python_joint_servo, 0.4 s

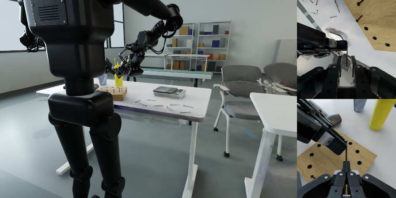R joints 63 -22 -17 94 74 -1 14, 325 14 140, 34 70 -62, 90 -44 1, 1. L joints -22 35 -29 -107 -92 9 -14, 328 52 168, 49 -69 -52, 34 71 -62, 20. Camera -575 -596 339, 87 39 -31, 41 -91 0
right.servo_j([1.094, -0.379, -0.304, 1.636, 1.299, -0.020, 0.247])
right.gripper.move(0.001)
left.servo_j([-0.376, 0.611, -0.508, -1.869, -1.610, 0.158, -0.237])
left.gripper.move(0.020)

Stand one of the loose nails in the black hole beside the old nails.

right.servo_j([1.098, -0.378, -0.301, 1.638, 1.300, -0.021, 0.245])
right.gripper.move(0.000)
left.gripper.move(0.017)
